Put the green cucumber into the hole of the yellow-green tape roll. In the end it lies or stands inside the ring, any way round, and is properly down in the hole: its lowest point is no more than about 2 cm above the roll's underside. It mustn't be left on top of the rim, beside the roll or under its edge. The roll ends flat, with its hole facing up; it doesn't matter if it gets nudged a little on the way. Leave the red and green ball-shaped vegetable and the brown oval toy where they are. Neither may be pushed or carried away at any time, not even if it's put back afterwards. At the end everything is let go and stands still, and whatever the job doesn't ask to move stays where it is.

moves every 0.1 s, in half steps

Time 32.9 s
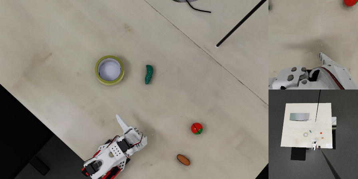C582 R509864267536590524564495423115

R504500523499490506488
R509498545499482508488
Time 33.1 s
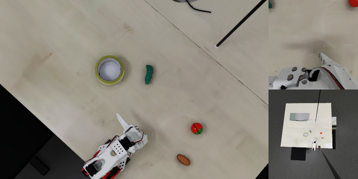C582 R509864270531592525568496427109

R512496558496478511474
R517496567495478509481
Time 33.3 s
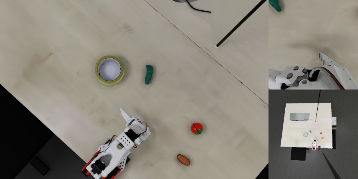C582 R510864277525594525575498434094

R513498549497484505488
R514496551497484503479
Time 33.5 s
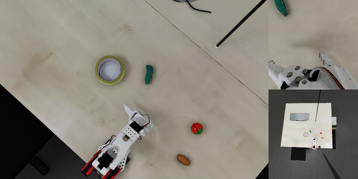C582 R511864282521595524579498438084

R515496565494478505481
R513496557494482502488
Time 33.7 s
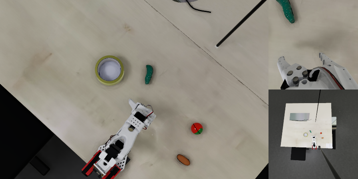C582 R512863288517596524583499444070

R514496554494482502480
R515498555491480502482
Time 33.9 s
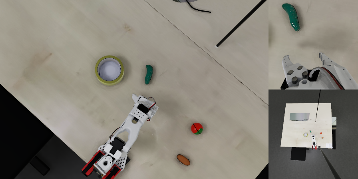C582 R514863294515596522587498450058

R511498548494484502488
R509498539494488502487
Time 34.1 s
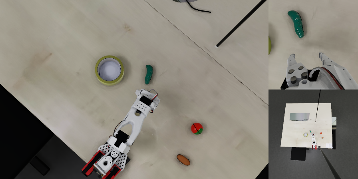C582 R514862299513597521589498455050

R508500532494488502490
R509500526496490501494
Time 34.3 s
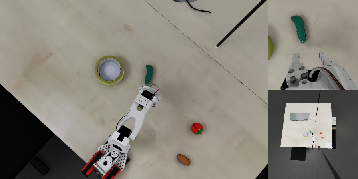C582 R515862302512597519591497458043

R505500522497492500500
R504500515497494500500
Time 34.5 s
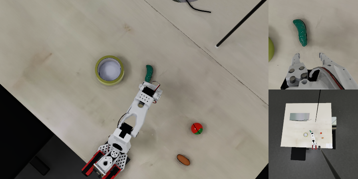C582 R515862304511597519592497460042

R503502510497496500500
R505502512497496500500
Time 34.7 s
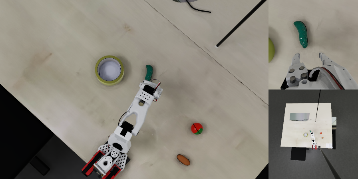C582 R516862306511598518592497462042

R503502513496494501500
R504502515497494500500
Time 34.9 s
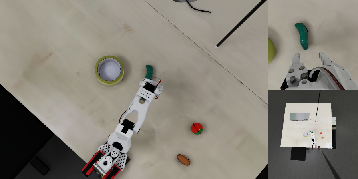C582 R516862307510598517593497464042

R505502512497494500500
R504500505
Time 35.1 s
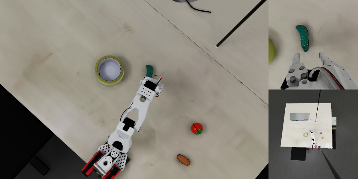C582 R516862308509598517594497465042

hold
hold
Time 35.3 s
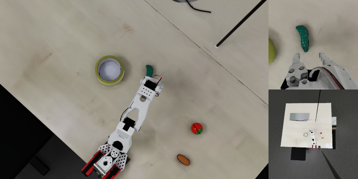C582 R516862308509598517594497465042

hold
hold
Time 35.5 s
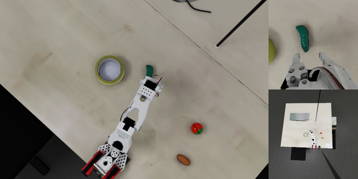C582 R516862308509598517594497466042

hold
hold
